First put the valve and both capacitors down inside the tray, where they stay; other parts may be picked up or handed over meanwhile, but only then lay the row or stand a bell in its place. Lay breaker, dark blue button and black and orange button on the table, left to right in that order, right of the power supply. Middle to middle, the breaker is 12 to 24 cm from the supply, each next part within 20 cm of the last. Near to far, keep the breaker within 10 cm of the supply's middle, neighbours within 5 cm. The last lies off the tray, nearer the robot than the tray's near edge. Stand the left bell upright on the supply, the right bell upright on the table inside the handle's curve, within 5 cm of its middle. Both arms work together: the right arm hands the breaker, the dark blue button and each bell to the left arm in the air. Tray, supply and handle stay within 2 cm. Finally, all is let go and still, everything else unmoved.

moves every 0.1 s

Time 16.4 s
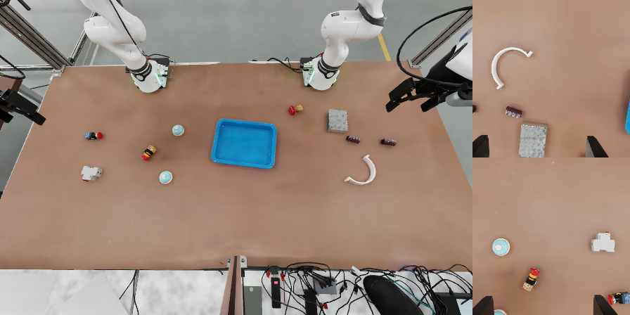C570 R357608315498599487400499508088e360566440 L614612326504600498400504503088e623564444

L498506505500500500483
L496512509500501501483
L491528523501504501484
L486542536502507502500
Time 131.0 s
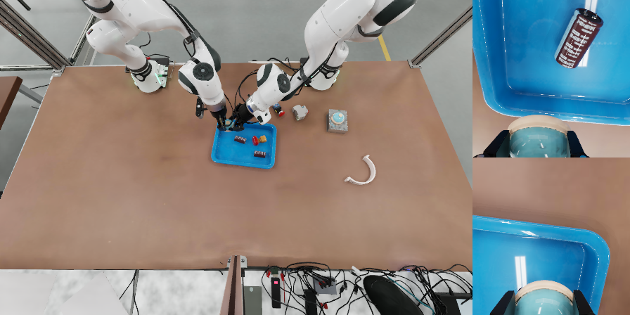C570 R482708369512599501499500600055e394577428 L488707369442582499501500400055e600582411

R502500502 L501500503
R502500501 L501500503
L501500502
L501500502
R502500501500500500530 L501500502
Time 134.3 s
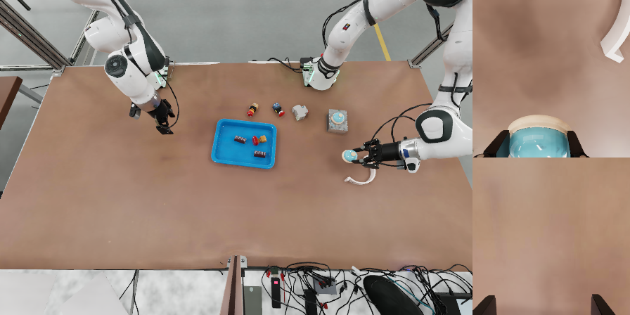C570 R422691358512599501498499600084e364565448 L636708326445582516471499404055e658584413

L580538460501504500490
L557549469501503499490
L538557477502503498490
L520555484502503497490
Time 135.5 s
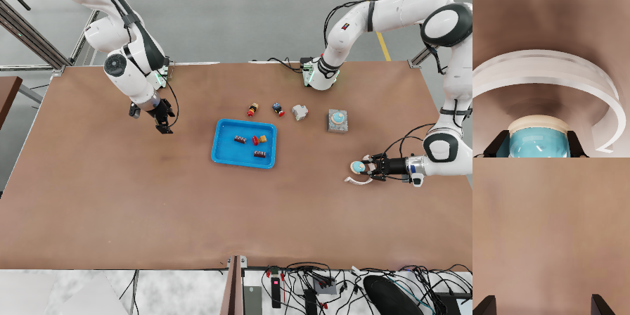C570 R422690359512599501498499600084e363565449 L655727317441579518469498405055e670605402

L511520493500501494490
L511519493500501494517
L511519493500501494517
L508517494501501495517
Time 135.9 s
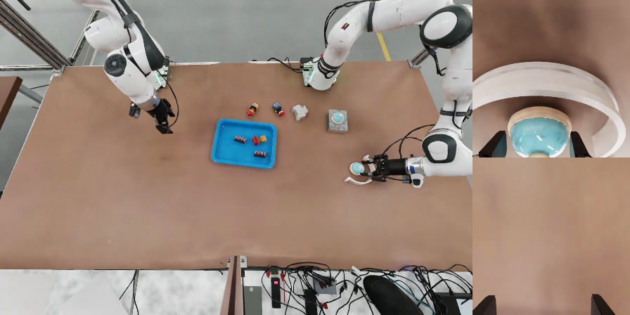C570 R422690359512599501498499600084e363565449 L656730316444581518467499405067e670606401

L505512495501500497511
L507501496
L509491496
L514475496
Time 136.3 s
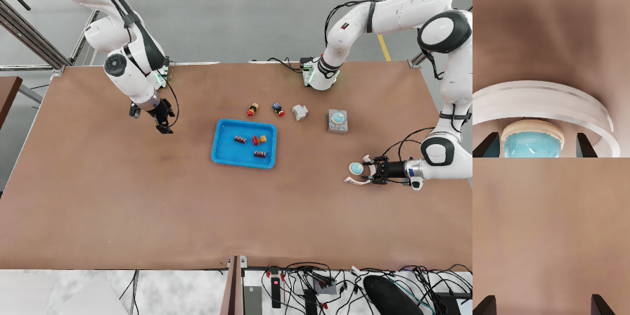C570 R422690359512599501498499600084e363565449 L658732314446582518467499405072e670609399

L517462498
L514448501
L510437505
R501500498 L505441508
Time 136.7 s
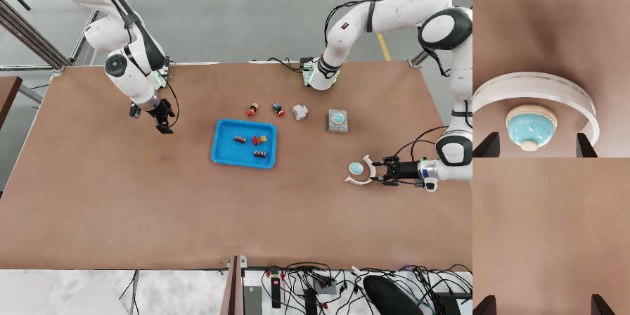C570 R422691359512599501498499600084e363565448 L663721311447583518467499405072e669607400

R501500498 L500448511
R501500498 L497462512
L494473512502499503500
L493482511502499503500
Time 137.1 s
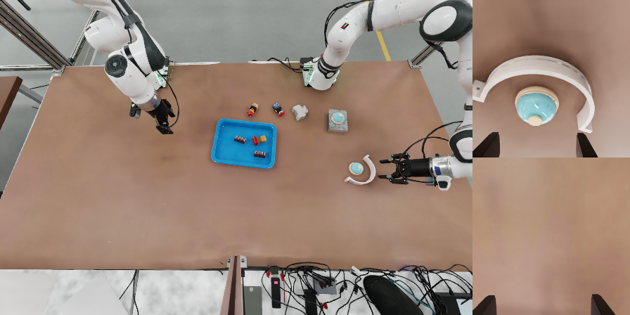C570 R423691358512599501498499600084e364565448 L665712311448584518467500406072e667602402

L492486511501499504500
L492487510501499504500
L492487510501499504500
L492487510501499504500
L492487510501499504500
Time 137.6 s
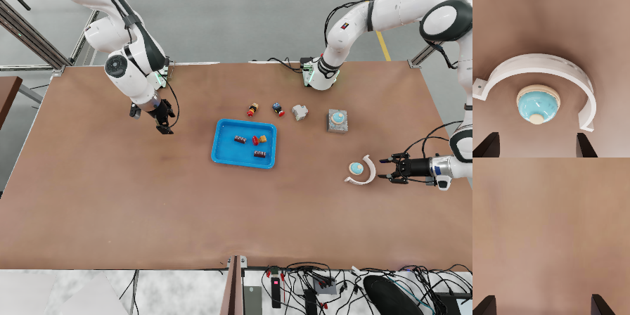C570 R423691358512599501498499600084e364565448 L664712311448583519466501406072e667602402

L493488509501499503500
L495490508
L496493507
L497497505
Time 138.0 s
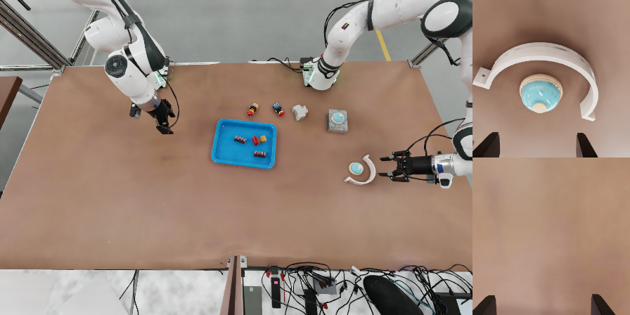C570 R423691358512599501498499600084e364565448 L663709313446582519467501406072e667600403

L498500503
hold
L500502498
L501502497
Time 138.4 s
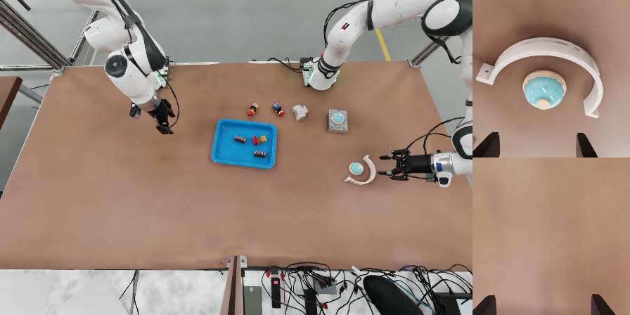C570 R423691358512599501498499600084e364565448 L663708314446582520467501406072e667599404

L501502496
L501502496
L501502496
L501502496
L501502497
L501501498
L500501498
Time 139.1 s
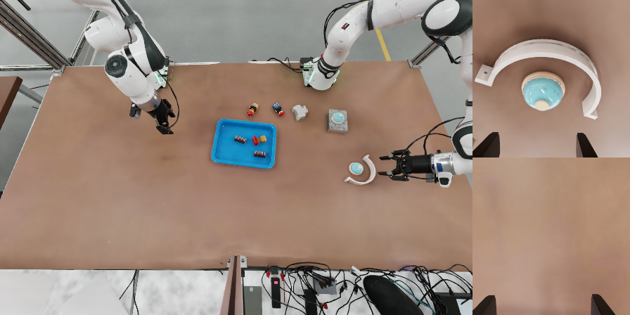C570 R423691358512599501498499600084e364565448 L663709314446582519467501405072e667599404

hold
hold
hold
hold
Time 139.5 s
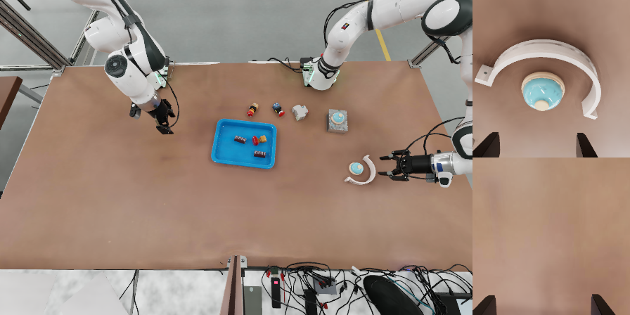C570 R423691358512599501498499600084e364565448 L663709314446582519467501405072e667599404

hold
hold
hold
hold
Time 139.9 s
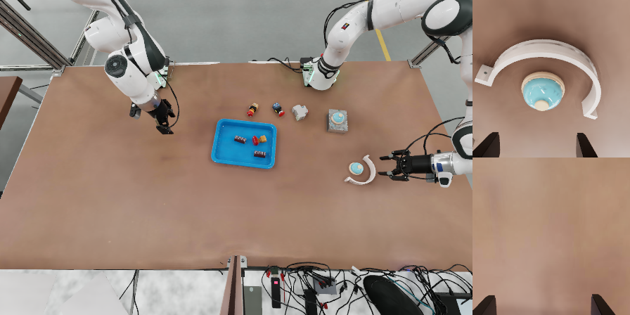C570 R423691358512599501498499600084e364565448 L663709314446582519467501405072e667599404

hold
hold
hold
hold
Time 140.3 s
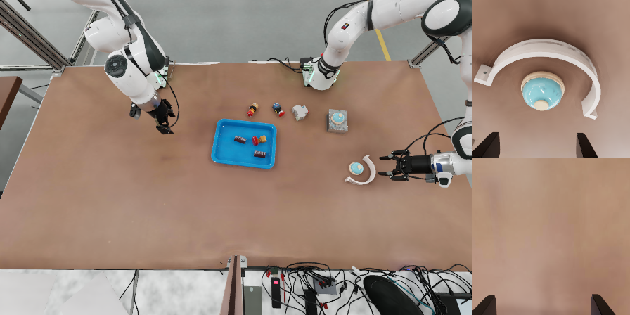C570 R423691358512599501498499600084e364565448 L663709314446582519467501406072e667599404

done
